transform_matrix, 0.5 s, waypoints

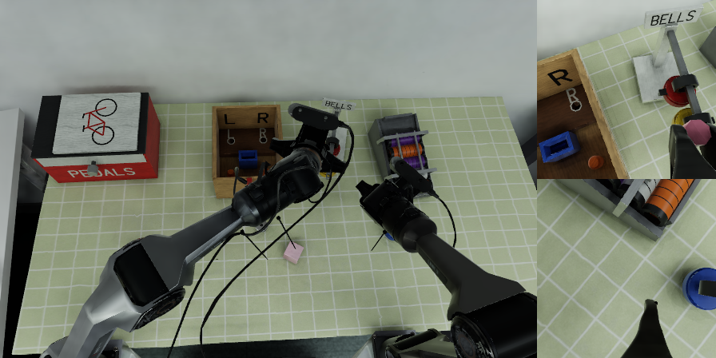R 285 -307 104, 27 -33 -90, -77 -64 0, 52. L 387 -142 203, 62 -27 -74, -39 -92 0, 14. Camera -1 -7 909, 41 -6 -91, -5 -100 4
right matrix: 0.582 -0.767 0.272 0.285 -0.692 -0.642 -0.331 -0.307 0.428 0.004 -0.904 0.104; gripper: 0.052
left matrix: 0.677 -0.394 0.622 0.387 -0.288 -0.919 -0.269 -0.142 0.678 0.003 -0.735 0.203; gripper: 0.014

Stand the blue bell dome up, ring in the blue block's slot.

right matrix: 0.484 -0.844 0.231 0.254 -0.757 -0.536 -0.373 -0.329 0.439 0.006 -0.898 0.091
left matrix: 0.658 -0.409 0.633 0.361 -0.291 -0.913 -0.287 -0.182 0.695 0.005 -0.719 0.194; gripper: 0.007
